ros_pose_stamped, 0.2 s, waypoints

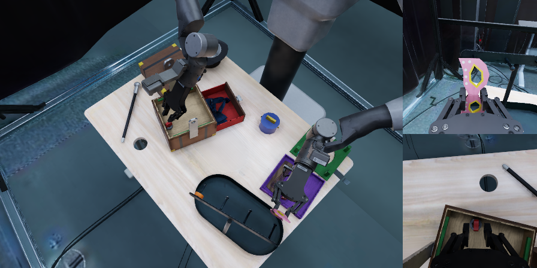R 515 -62 130, 54 -4 -84, -8 -100 -1, 23. L 489 373 165, 96 27 -7, 27 -96 1, 22. Camera 731 332 879, -30 -33 -90, -74 67 0
right_pose: {position: {x: 0.5148, y: -0.0616, z: 0.1303}, orientation: {x: 0.959, y: -0.040, z: 0.281, w: 0.009}}
right_gripper: {position: 0.0228}
left_pose: {position: {x: 0.4891, y: 0.3728, z: 0.1648}, orientation: {x: -0.725, y: -0.102, z: -0.675, w: 0.089}}
left_gripper: {position: 0.0225}

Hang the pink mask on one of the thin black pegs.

right_pose: {position: {x: 0.5145, y: -0.0614, z: 0.1304}, orientation: {x: 0.959, y: -0.040, z: 0.281, w: 0.009}}
right_gripper: {position: 0.0225}
left_pose: {position: {x: 0.4944, y: 0.3750, z: 0.1659}, orientation: {x: -0.725, y: -0.100, z: -0.676, w: 0.089}}
left_gripper: {position: 0.0000}
